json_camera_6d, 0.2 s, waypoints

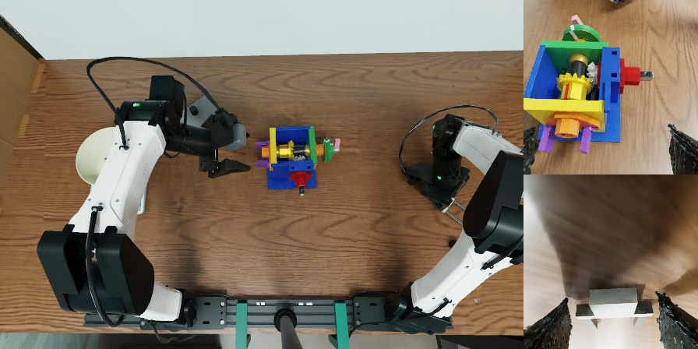R 480 65 787, 39 61 69, 68 -69 23, 51. L -39 -50 642, 84 14 53, 5 94 -33, 70. Camera 799, -4 -34 -94
{"right": {"position": [0.480, 0.065, 0.787], "rotation": [-0.617, -0.385, 0.686, 0.684, -0.694, 0.226], "gripper": 0.051}, "left": {"position": [-0.039, -0.050, 0.642], "rotation": [0.547, -0.305, -0.780, 0.051, 0.941, -0.333], "gripper": 0.070}}

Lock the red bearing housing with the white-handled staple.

{"right": {"position": [0.480, 0.066, 0.788], "rotation": [-0.615, -0.385, 0.688, 0.685, -0.693, 0.225], "gripper": 0.050}, "left": {"position": [-0.029, -0.056, 0.634], "rotation": [0.462, -0.314, -0.830, 0.019, 0.939, -0.344], "gripper": 0.070}}
